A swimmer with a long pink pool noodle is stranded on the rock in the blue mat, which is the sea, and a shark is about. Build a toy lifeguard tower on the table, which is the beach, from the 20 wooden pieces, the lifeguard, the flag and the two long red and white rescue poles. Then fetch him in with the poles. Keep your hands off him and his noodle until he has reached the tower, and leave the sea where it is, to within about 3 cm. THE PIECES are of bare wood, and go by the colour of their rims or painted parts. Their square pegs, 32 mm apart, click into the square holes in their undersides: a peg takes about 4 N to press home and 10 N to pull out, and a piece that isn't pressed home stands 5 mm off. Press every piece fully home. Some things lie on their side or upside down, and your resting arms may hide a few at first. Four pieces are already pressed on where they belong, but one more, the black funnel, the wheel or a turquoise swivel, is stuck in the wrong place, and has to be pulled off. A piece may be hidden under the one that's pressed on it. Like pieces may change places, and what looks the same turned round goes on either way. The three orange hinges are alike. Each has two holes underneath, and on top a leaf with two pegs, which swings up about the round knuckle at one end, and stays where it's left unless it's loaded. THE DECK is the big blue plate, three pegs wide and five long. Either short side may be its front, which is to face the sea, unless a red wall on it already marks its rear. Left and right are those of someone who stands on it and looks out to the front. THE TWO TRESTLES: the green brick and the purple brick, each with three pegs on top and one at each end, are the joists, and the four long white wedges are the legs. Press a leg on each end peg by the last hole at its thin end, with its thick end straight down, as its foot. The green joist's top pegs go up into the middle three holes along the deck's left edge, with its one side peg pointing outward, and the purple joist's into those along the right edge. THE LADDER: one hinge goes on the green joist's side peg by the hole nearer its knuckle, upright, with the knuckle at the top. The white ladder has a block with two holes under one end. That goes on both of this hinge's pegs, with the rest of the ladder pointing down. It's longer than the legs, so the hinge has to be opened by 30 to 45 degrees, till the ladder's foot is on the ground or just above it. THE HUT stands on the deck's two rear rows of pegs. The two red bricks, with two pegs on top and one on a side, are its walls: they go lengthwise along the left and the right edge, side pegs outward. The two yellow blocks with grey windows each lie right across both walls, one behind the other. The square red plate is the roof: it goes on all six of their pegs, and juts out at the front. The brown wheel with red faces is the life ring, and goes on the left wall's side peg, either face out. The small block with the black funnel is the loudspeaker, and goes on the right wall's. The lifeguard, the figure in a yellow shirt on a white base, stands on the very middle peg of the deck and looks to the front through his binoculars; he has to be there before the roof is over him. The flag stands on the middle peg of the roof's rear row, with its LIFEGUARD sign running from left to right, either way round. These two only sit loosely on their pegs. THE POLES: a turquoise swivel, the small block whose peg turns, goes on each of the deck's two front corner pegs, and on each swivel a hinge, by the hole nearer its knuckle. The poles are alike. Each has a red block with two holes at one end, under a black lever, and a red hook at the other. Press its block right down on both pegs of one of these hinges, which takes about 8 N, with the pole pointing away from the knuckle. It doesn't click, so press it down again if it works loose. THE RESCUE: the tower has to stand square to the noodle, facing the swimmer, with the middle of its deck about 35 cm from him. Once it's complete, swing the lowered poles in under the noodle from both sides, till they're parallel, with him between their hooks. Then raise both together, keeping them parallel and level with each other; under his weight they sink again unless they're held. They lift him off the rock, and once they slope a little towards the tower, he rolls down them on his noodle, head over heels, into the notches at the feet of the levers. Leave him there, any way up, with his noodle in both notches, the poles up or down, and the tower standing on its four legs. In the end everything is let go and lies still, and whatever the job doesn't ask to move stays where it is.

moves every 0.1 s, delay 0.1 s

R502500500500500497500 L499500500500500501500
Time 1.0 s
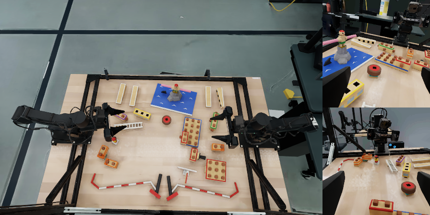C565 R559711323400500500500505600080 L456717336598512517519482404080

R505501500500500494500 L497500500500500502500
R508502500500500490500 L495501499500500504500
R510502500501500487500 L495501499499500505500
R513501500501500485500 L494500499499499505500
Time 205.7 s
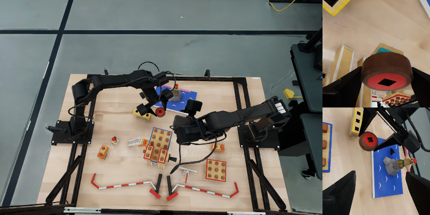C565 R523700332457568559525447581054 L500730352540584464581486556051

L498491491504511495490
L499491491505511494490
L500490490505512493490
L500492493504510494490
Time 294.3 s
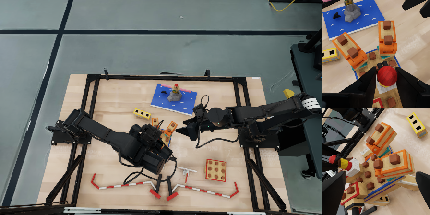C565 R524703320414550507543564564077 L499699308543576548579494439021

R502500501499501502500 L501505500
L500505501
R501500500499500502500 L500505500
R501500501 L500505500
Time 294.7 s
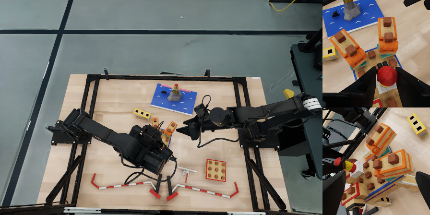C565 R524703321413548507541566563077 L499702308543576548579493439021

R502501501499500502500 L501505500
R502500501 L500505500
R502500501499500501500 L500505501
R501500501499500502500 L500505501
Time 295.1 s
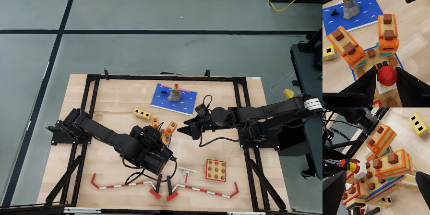C565 R525703321411546506540567562077 L499704308543576548579493439021

R501500500 L500504500
R501500500499500502500 L501505500
L500503500
hold
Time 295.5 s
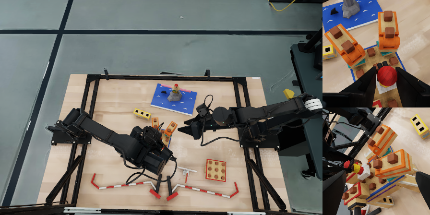C565 R525704321410544506538570561077 L499705308543576548579493440021

hold
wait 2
L500502499500499502490
L500503498
L500503498
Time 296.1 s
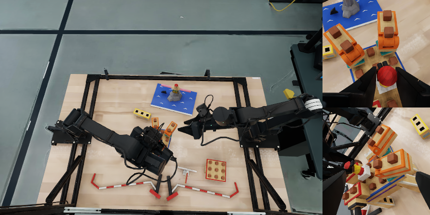C565 R525704321410544506538569561077 L499706308541577549580495440021

L499504498
L500504498
L500504499
L500504500
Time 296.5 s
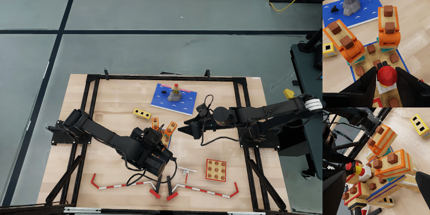C565 R525704321410544506538569561077 L499707307542577549580495440021

L500504501
L501504500
L500504500
L500505500
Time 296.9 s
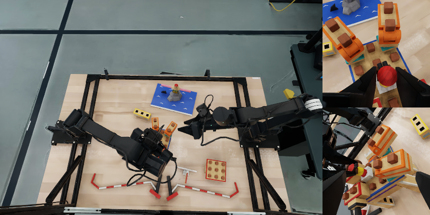C565 R525704321410544506538569561077 L499708307542577549580495440021

L500505500
L500504500
L500503500
L500504500
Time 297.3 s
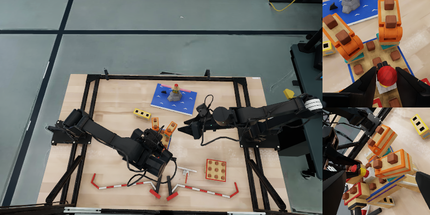C565 R525704321410544506538569561077 L499710307541577549580495440021

L500504500
L500502500
hold
hold
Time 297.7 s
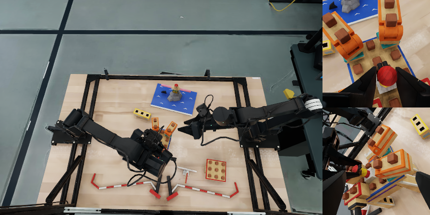C565 R525704321410544506538569561077 L499711307542577549580495440021

hold
L500501500500499501515
L500501500500499501515
L500501500500499500513
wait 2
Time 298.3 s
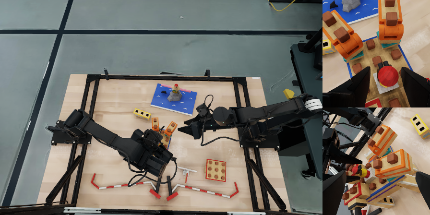C565 R525704321410544506538569561077 L499711307541577549580495441035

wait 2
L498495497
L496491494
L495489492
L494489493499500500500
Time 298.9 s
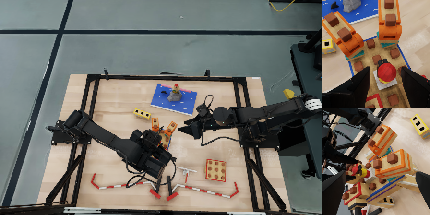C565 R525704321410544506538569561077 L498709306541577549581495441035

L494488495498499500500
L494488496498498500500
L493488496498497499500
L495492503497495499500
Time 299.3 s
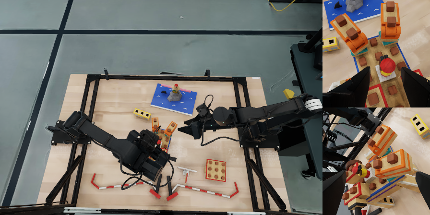C565 R525704321410544506538569561077 L496704304540578548582494443035

L496495510495493499500
L497496515494492499500
L497496513494493498500
L497497513494493498500
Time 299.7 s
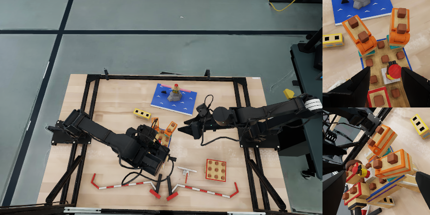C565 R525704321410544506538569561077 L494702308537580547586489451035

L498498513494493498500
L498497514494493498500
L497498513494493498500
L497498514494492498500
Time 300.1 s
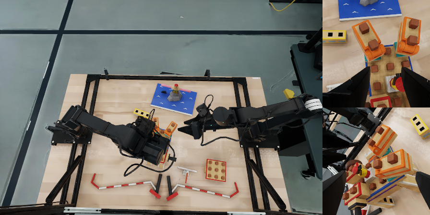C565 R525704321410544506538569561077 L493700313535583544590483461035

L497499514494492499500
L497499514494492498500
L496498514495493498500
L496499514495493498500
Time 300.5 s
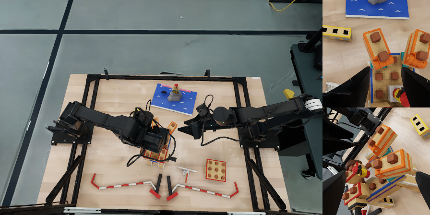C565 R525704321410544506538569561077 L492700319532586541594478473035

L496499514494492498500
L496499514494492498500
L497499513495493498500
L496500513495493498518
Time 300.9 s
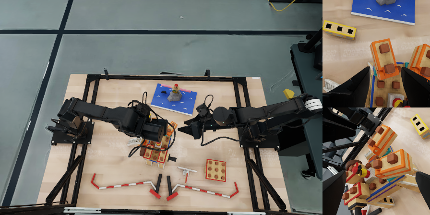C565 R525704321410544506538569561077 L490699325530588537595473485035

L495500513494492498518
L495500513493491497511
L496500512495492498500
L496501512495493498500
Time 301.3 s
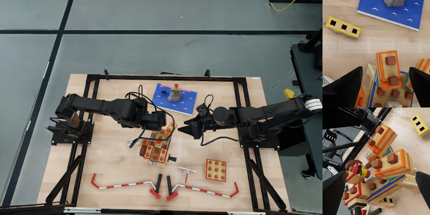C565 R525704321410544506538570561077 L489699331529590533595469499052

L495502513494492498500
L494503513494491498500
L496502511495493498500
L496503511495493498500
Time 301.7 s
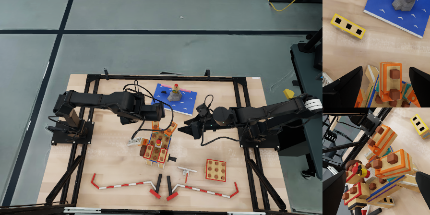C565 R525704321410544506538570561077 L487699335528591530594467511052

L495504512494492499500
L494505512494492499500
L495504510495493498500
L495505510495493499500
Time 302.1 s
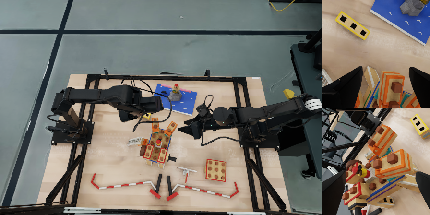C565 R525704321410544506538570561077 L485701340527593526591467523052

L494506511494492499500
L494508511494491499500
L495507509495492499500
L495507509495493499500
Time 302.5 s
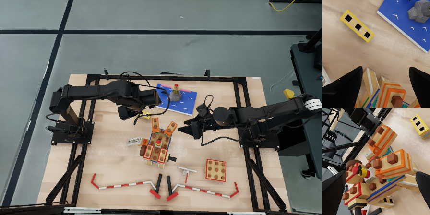C565 R525704321410544506538570561077 L483703344526594522587467536052

L494508510495492498500
L494508511495492498500
L494508509495492499500
L493509508494493500500
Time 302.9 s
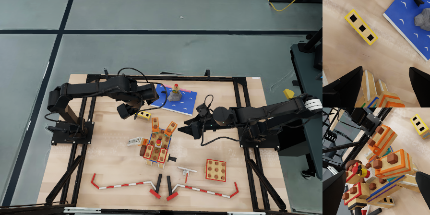C565 R525704321410544506538570561077 L480706348526595519582468548052

L493510509494492499500
L494510509494492499500
L494510508495492499500
L496506505497495500500
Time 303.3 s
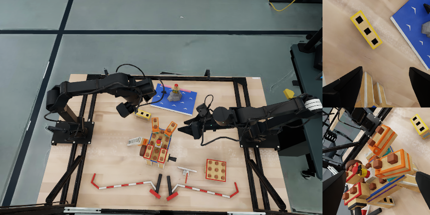C565 R525704321410544506538570561077 L478710352525596514576472558052

L495507504497496500500
L494509506496495499500
L493511508494492499500
L493511507494492500500
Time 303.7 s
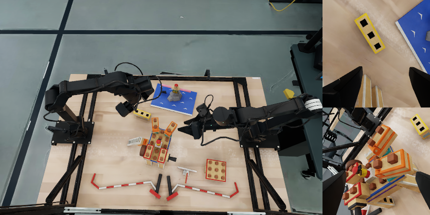C565 R525704321410544506538570561077 L475713355525596510570475567052

L495508504496495500500
L495509504497495500500
L494510505496494499500
L492512507495492499500
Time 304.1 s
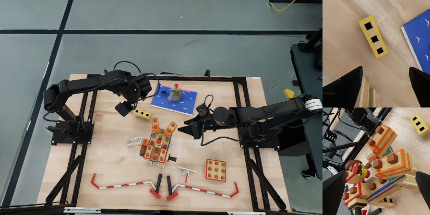C565 R525704321410544506538570561077 L473716357524597508565478573052

L493511506494493499500
L495508504496495500500
L495508504496495500500
L494510504496493499500
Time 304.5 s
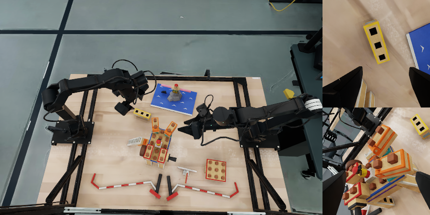C565 R525704321410544506538570561077 L470721359524597504557483580052

L493512505495492499500
L493512504495493499500
L494509503496495499500
L495510503496495499500
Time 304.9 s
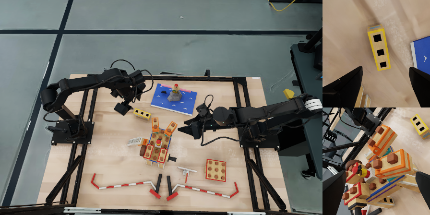C565 R525704321410544506538570561077 L468725361525597500550487586052

L494511502496494499500
L494512502496494499500
L495511502497495500500
L496509503497495500500
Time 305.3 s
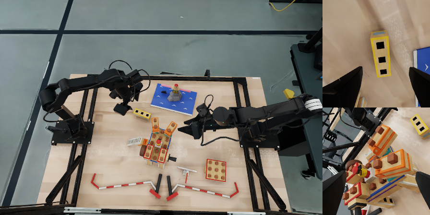C565 R525704321410544506538570561077 L465729362526596497543491590052

L496508503497496499500
L497505501498497499500
L499505500
L500506500499499500500
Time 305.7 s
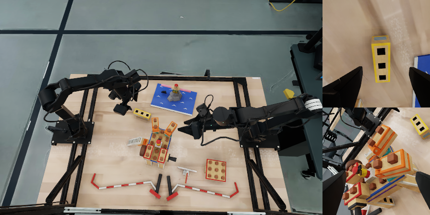C565 R525704321410544506538570561077 L464732363527596496538493592052

L499508500
L499507499499498500500
L500506500
L500506500499499500500
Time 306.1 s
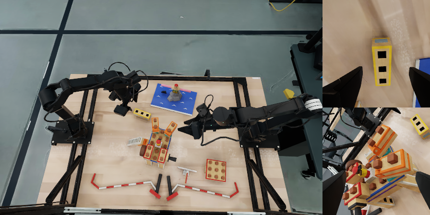C565 R525704321410544506538570561077 L464734363528596495536494593052

L500506500
L499505500499499500500
L499505500
L500505500499499500500
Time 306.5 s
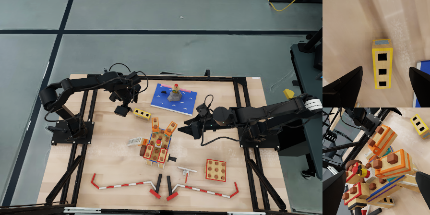C565 R525704321410544506538570561077 L464736363528596495535495594052

L500505500
L500506499499499500500
L499506500
L499505500499498500500
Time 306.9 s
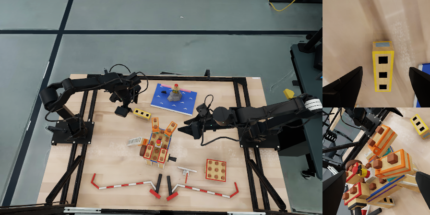C565 R525704321410544506538570561077 L464738362528596494534496594052

L500504500
L500503500
hold
hold
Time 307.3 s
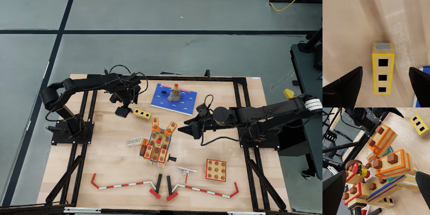C565 R525703321410544506538570561077 L464739363528596494532496594052

hold
L501506499
L502510499
L503512498
L502508498
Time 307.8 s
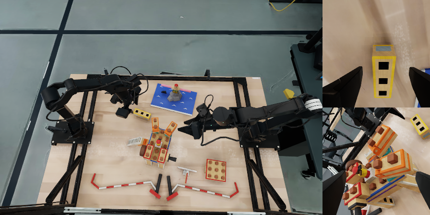C565 R525703321410544506538570561077 L464742362528596494533496594052

L501507499
L501508500
L502509499
L502508499
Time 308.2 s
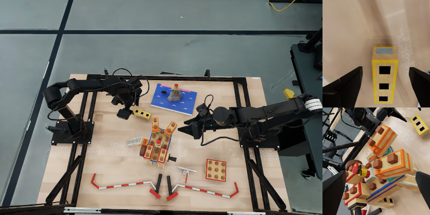C565 R525703321410544506538570561077 L465745362528596494533496594052

L502507499
L501505500
L501505500
L501505499
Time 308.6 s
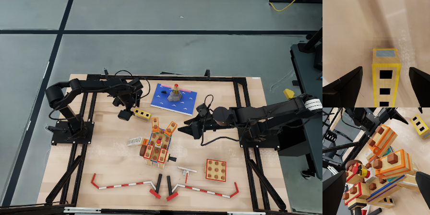C565 R525703321410544506538570561077 L466747361528596494533497594052

L501505500
L501505500
L501505500
L500505499
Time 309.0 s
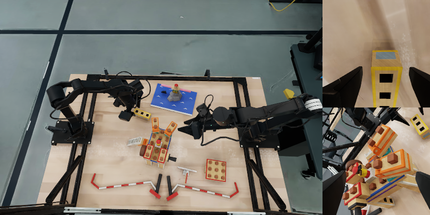C565 R525703321410544506538570561077 L466749361528596494533497594052

L500505499
L501505499
L501505500
L501505500
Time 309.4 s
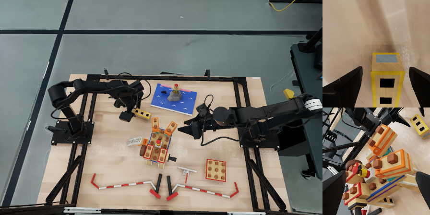C565 R525703321410544506538570561077 L467751361528596494533497594052

L501505499
L501503500
L500502500499500500460
L500501500499500500460
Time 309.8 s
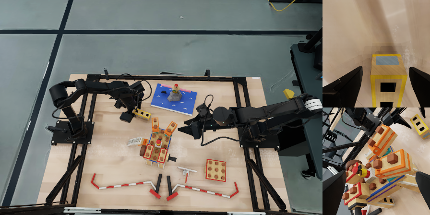C565 R525703321410544506538570561077 L467753361528596494533497594046

L500500500500500500460
L500500500500500500470
L500500500500500500469
L500500500500500500469
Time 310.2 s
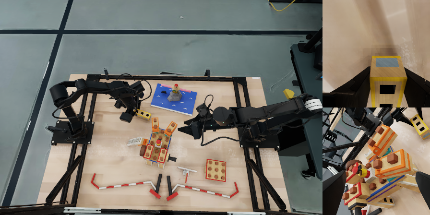C565 R525703321410544506538570561077 L467753361528596493532497595031

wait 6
R500500501500501500477 L500494500
R499500502499502501477 L500488500
R498500502499503502486 L500485500
R498500503499503502500 L500485501
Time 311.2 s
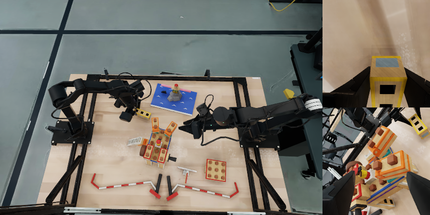C565 R525703322410543507538570560055 L467750361528596493532497595031

R499501502499502501500 L500485501
R499501502499502501500 L499485502501500499490
R499500503499502502500 L499485502
R498500502499502502500 L500485502
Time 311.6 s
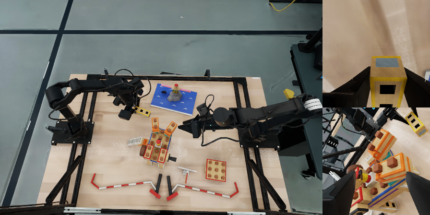C565 R524703322409541509538572558054 L467744361529596494532497595031

R499501502 L500488502501500500490
R499501502499502501500 L498490505503501499490
R499501502499502501500 L496490508504502498490
R499501502499503501500 L496488509505502498490
